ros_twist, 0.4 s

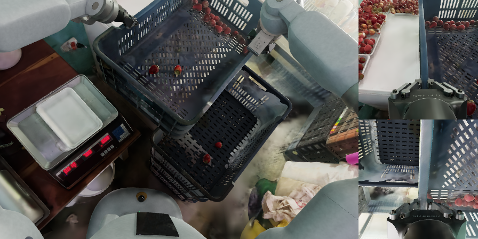R 672 -315 344, 33 -23 -91, 56 83 -1, 12. L 698 119 342, 51 -37 -78, -57 -82 1, 12. Camera 140 45 989, 33 -15 -93, 8 -98 19

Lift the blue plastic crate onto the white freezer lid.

right_twist: {linear: {x: 0.083, y: 0.084, z: -0.006}, angular: {x: 0.00, y: 0.00, z: 0.00}}
right_gripper: {position: 0.000}
left_twist: {linear: {x: 0.080, y: 0.084, z: -0.004}, angular: {x: 0.01, y: 0.00, z: 0.03}}
left_gripper: {position: 0.000}
